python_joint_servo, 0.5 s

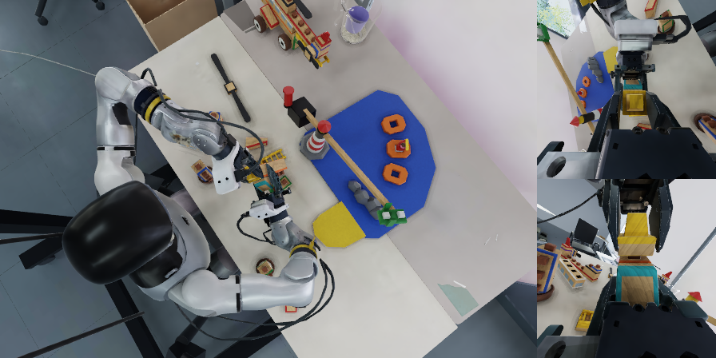R joints -80 -50 127 13 23 -70 -44, 262 3 162, 30 93 18, 80 -36 48, 31. L joints -106 71 -78 -36 -52 30 -36, 230 -10 206, 18 -64 -75, -79 35 -49, 31. Camera 177 -135 900, 11 15 -98, 78 -63 0
right.servo_j([-1.391, -0.871, 2.217, 0.219, 0.393, -1.216, -0.764])
right.gripper.move(0.031)
left.servo_j([-1.845, 1.233, -1.353, -0.635, -0.915, 0.522, -0.635])
left.gripper.move(0.031)

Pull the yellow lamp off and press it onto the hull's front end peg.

right.servo_j([-1.390, -0.869, 2.213, 0.223, 0.391, -1.221, -0.768])
right.gripper.move(0.000)
left.servo_j([-1.843, 1.237, -1.356, -0.585, -0.905, 0.484, -0.690])
left.gripper.move(0.000)
